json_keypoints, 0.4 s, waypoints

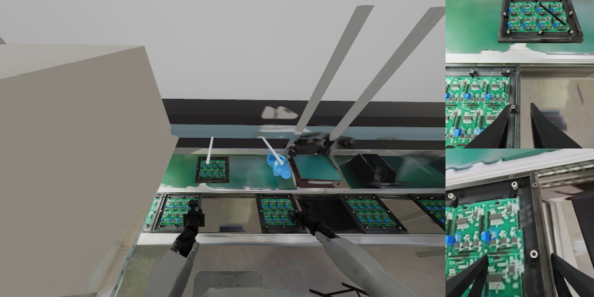R 437 -408 0, 71 7 -70, -6 -98 -16, 70. L 419 189 104, 81 0 -58, 0 -100 0, 25. Base. Camera 159 58 827, 72 -1 -70, 0 -100 1
{"right": {"points": [352.7, -416.8, 84.0, 440.1, -363.6, 6.9, 434.8, -452.2, -7.8]}, "left": {"points": [321.4, 188.1, 174.1, 419.1, 166.3, 104.2, 419.0, 211.0, 104.4]}, "base": [0.0, 0.0, 0.000]}

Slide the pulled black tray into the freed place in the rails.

{"right": {"points": [354.2, -411.6, 86.0, 442.5, -363.2, 7.0, 435.1, -451.2, -4.9]}, "left": {"points": [321.5, 189.3, 173.4, 419.2, 166.7, 103.5, 419.1, 212.4, 103.6]}, "base": [0.0, 0.0, -0.001]}
